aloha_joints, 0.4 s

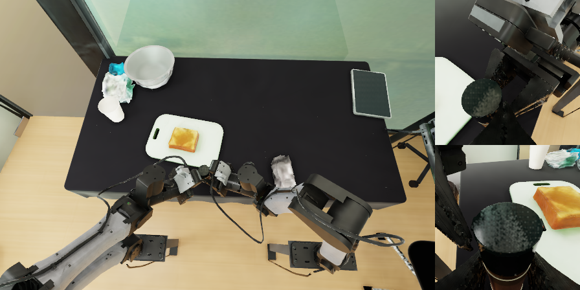R joints 52 114 36 60 -20 -5, 242 86 59, 30 91 -29, 95 -31 0, 37. L joints -30 57 16 10 26 18, 214 94 103, 43 -77 -47, -88 -47 -5, 0. Camera 38 27 805, 39 2 -92, 4 -100 -1
[-0.529, 1.001, 0.283, 0.172, 0.449, 0.317, 0.00, 0.906, 1.981, 0.630, 1.050, -0.344, -0.087, 0.40]

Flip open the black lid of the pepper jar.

[-0.530, 1.001, 0.283, 0.168, 0.440, 0.317, 0.00, 0.906, 1.981, 0.628, 1.043, -0.345, -0.088, 0.00]
